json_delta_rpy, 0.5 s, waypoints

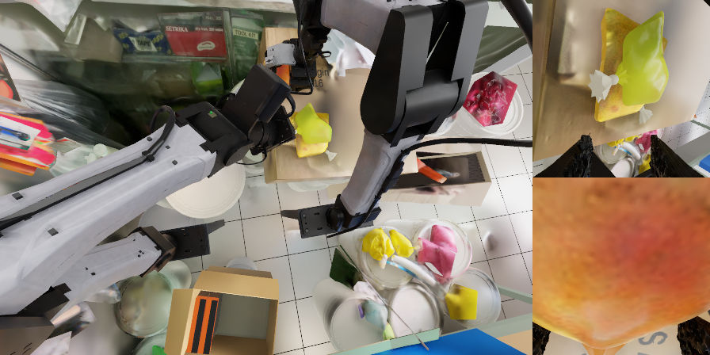R 428 -183 36, 11 2 -99, 99 -8 11, 79. L 224 -102 123, 22 -60 -77, 12 -77 63, 38. Camera 57 1 564, 15 -10 -98, -15 -99 7

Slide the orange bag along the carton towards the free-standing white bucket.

{"right": {"position": {"x": -19.2, "y": -42.8, "z": 55.7}, "rotation": {"roll": 0.6, "pitch": 2.3, "yaw": 5.3}}, "left": {"position": {"x": 14.8, "y": -24.8, "z": -9.8}, "rotation": {"roll": 18.5, "pitch": 5.0, "yaw": 3.4}, "grip": 0.66}}
